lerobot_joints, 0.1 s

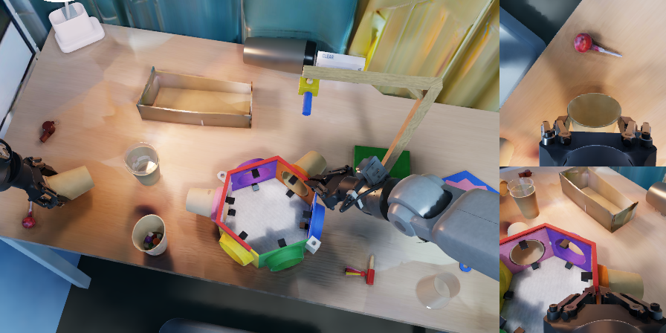R joints 29 48 -103 90 83 -6 -7, 545 -61 102, 34 57 -75, 86 -51 0, 8. L joints -42 -27 127 -75 113 -3 -31, 451 467 55, 22 -25 -94, 76 65 0, 70. Camera 120 -13 1089, 40 7 -91, 18 -98 0
{"right_j1.pos": 28.9, "right_j2.pos": 47.9, "right_j3.pos": -102.7, "right_j4.pos": 89.9, "right_j5.pos": 83.2, "right_j6.pos": -5.9, "right_j7.pos": -7.2, "right_grip.pos": 9, "left_j1.pos": -42.0, "left_j2.pos": -26.7, "left_j3.pos": 127.1, "left_j4.pos": -74.7, "left_j5.pos": 113.5, "left_j6.pos": -3.2, "left_j7.pos": -31.0, "left_grip.pos": 78}

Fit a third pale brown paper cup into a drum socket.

{"right_j1.pos": 29.5, "right_j2.pos": 47.6, "right_j3.pos": -102.6, "right_j4.pos": 90.6, "right_j5.pos": 83.4, "right_j6.pos": -6.2, "right_j7.pos": -7.0, "right_grip.pos": 0, "left_j1.pos": -47.9, "left_j2.pos": -24.5, "left_j3.pos": 128.2, "left_j4.pos": -78.3, "left_j5.pos": 115.0, "left_j6.pos": -6.1, "left_j7.pos": -32.2, "left_grip.pos": 32}
